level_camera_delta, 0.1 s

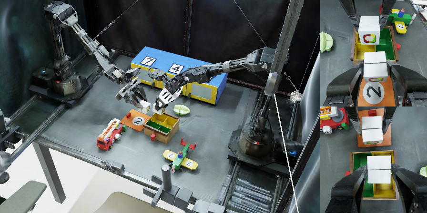R 1 945 1026, -50 85 18, 52 13 85, 37. L -69 964 1055, 72 48 -50, -50 -13 -86, 37. Camera 1076, 0 68 73, 100 0 0

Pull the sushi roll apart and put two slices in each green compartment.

R512513471498498498463 L519494471498502499463
